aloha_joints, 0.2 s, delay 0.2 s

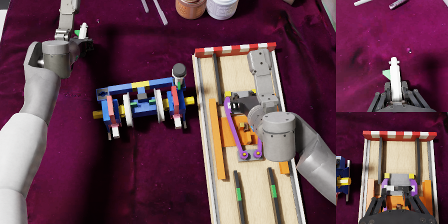R joints 40 46 -57 -106 99 41 -55, 503 -146 127, 60 13 -79, 21 -98 0, 29. L joints -54 19 47 -35 -56 39 8, 683 282 20, 61 0 -79, 0 -100 0, 22. Camera 126 13 1113, 32 2 -95, 6 -100 0
[-0.941, 0.329, 0.827, -0.611, -0.974, 0.679, 0.147, 0.31, 0.705, 0.804, -0.995, -1.852, 1.728, 0.712, -0.963, 0.41]

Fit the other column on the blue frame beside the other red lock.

[-0.943, 0.347, 0.828, -0.659, -0.973, 0.714, 0.163, 0.00, 0.705, 0.804, -0.995, -1.852, 1.728, 0.712, -0.963, 0.41]
